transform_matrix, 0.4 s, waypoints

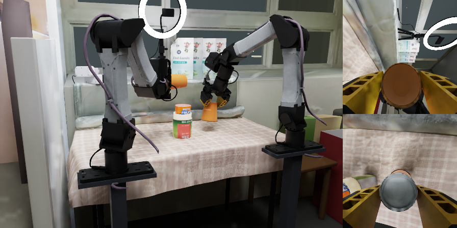R 354 -166 117, 39 16 -91, 9 -99 -13, 58. L 347 55 226, 91 -40 -1, 2 1 100, 69. Camera -745 411 353, 92 -33 -22, -33 -94 0
right matrix: 0.915 0.090 0.392 0.354 0.029 -0.987 0.158 -0.166 0.401 -0.133 -0.906 0.117; gripper: 0.058
left matrix: 0.405 0.019 0.914 0.347 0.914 0.011 -0.405 0.055 -0.018 1.000 -0.013 0.226; gripper: 0.069

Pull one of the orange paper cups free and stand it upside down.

right matrix: 0.906 0.077 0.417 0.363 0.062 -0.997 0.049 -0.170 0.419 -0.018 -0.908 0.098; gripper: 0.056
left matrix: 0.405 0.021 0.914 0.347 0.914 0.014 -0.405 0.055 -0.021 1.000 -0.013 0.226; gripper: 0.068
